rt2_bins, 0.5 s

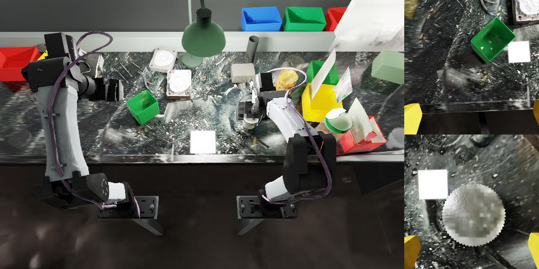R 332 -218 108, 41 0 -91, 0 -100 0, 94. L 275 290 315, 50 0 -87, -1 -100 -1, 94. Camera -181 -16 890, 48 0 -88, 0 -100 0

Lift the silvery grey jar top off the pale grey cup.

0 137 128 108 128 128 128 0 128 128 128 128 128 128 0
